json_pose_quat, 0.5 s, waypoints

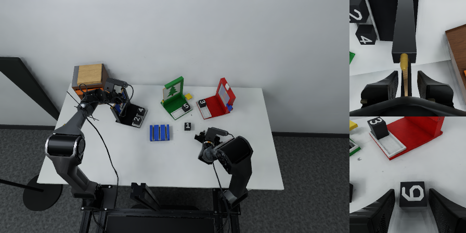R 322 -233 23, 75 -19 -64, -26 -97 -2, 52. L 457 246 150, 55 -16 -82, 28 96 0, 30. Camera -98 -50 1001, 47 1 -88, 3 -100 1
{"right": {"position": [0.322, -0.233, 0.023], "rotation": [0.048, 0.897, -0.120, 0.422], "gripper": 0.052}, "left": {"position": [0.457, 0.246, 0.150], "rotation": [0.298, 0.134, 0.944, -0.041], "gripper": 0.030}}

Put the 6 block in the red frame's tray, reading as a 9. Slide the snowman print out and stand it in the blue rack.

{"right": {"position": [0.321, -0.234, 0.022], "rotation": [0.049, 0.899, -0.114, 0.421], "gripper": 0.009}, "left": {"position": [0.457, 0.245, 0.151], "rotation": [0.302, 0.134, 0.943, -0.042], "gripper": 0.000}}
